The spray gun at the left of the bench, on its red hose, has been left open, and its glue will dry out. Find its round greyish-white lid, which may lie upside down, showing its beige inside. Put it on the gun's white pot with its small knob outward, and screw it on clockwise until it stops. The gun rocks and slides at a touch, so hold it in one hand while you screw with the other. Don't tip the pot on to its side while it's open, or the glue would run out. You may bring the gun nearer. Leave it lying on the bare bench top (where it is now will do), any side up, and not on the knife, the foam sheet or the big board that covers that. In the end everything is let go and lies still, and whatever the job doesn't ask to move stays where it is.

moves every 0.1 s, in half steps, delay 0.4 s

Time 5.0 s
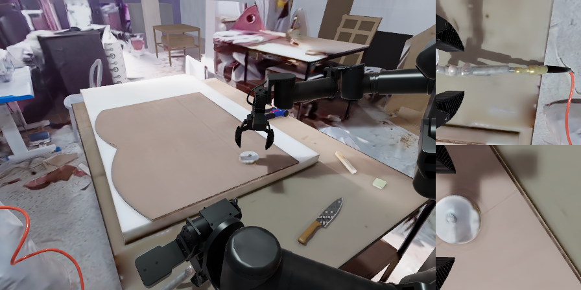C532 R537648477495600500400495507106e625575479 L482640339475593528445463575055e574585292

R491540536500504507500 L493562515
R497542530499504506500 L490560517
R497538517 L492552513
R500534507 L490540510
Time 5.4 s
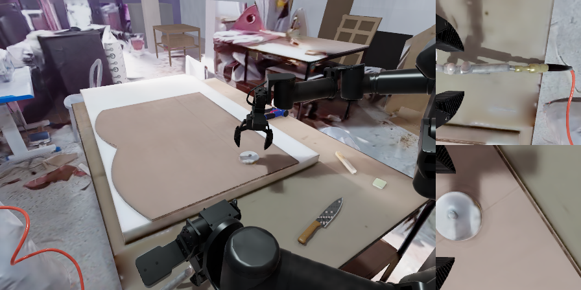C532 R535649478493600501400493507106e625575479 L482641340475592529446462575055e574585292

R501530502 L491532509
R504528499 L493526507
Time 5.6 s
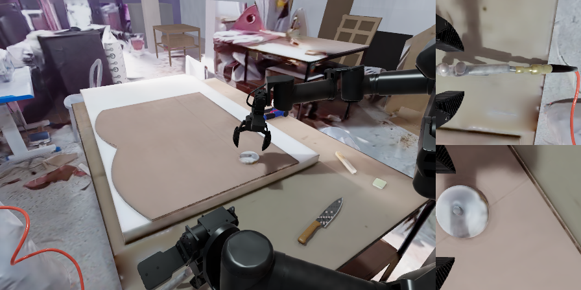C532 R534653483489599501401489509106e626576479 L481649343475592529445462575055e572586294

R504516499 L495516504
R503516498 L497514502
